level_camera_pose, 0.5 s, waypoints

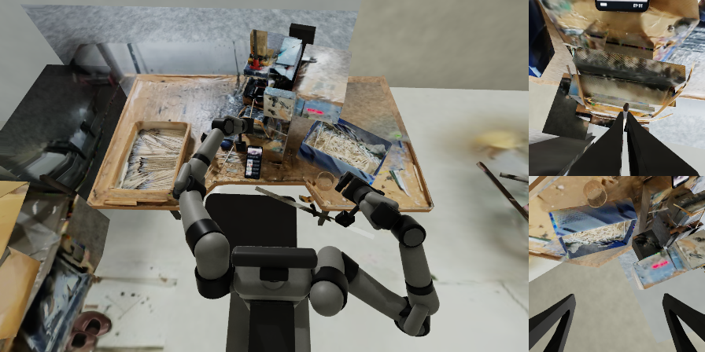R 276 755 423, 1 65 76, -85 -39 34, 89. L -80 944 835, 23 71 66, -97 14 19, 4. Camera 1192, 0 86 52, 100 1 0
R569689356501565576415461534089 L480736459523571566403514519004

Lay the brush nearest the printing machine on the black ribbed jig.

L482734461524571567403516519000
